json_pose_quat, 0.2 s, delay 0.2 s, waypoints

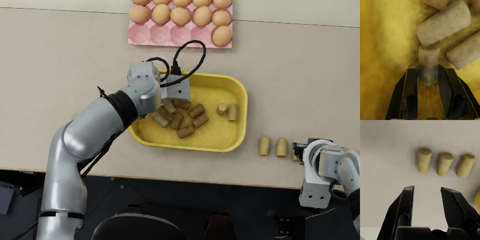R 263 -257 88, 29 0 -96, -2 100 -1, 29. L 341 75 15, 0 1 -100, -98 -21 0, 18. Camera 85 -27 904, 25 3 -97, 13 -99 0
{"right": {"position": [0.263, -0.257, 0.088], "rotation": [0.146, -0.012, 0.989, -0.001], "gripper": 0.029}, "left": {"position": [0.341, 0.075, 0.015], "rotation": [0.004, -0.777, 0.630, 0.003], "gripper": 0.018}}

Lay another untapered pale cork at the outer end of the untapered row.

{"right": {"rotation": [0.146, -0.014, 0.989, -0.001], "gripper": 0.030}, "left": {"position": [0.340, 0.077, 0.045], "rotation": [0.000, -0.780, 0.626, 0.007], "gripper": 0.005}}
